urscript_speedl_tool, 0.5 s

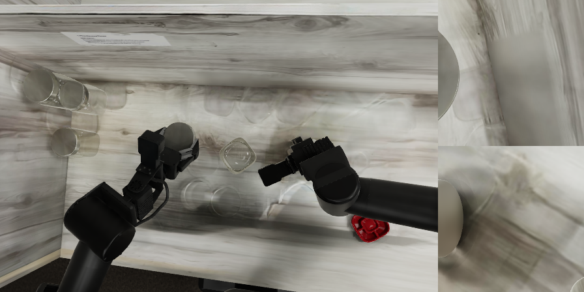R 130 815 -6, 6 100 4, -44 0 90, 56. L -202 693 41, 24 70 67, 94 0 -34, 85. Camera 842, -14 99 2, 99 14 0

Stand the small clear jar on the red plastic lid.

speedl(in_tool([-0.016, -0.025, -0.088, -0.21, 0.27, 0.24]), a=5) # right
rq_move(219) # right
speedl(in_tool([0.000, 0.000, 0.000, 0.00, 0.00, 0.00]), a=5) # left
rq_move(151) # left
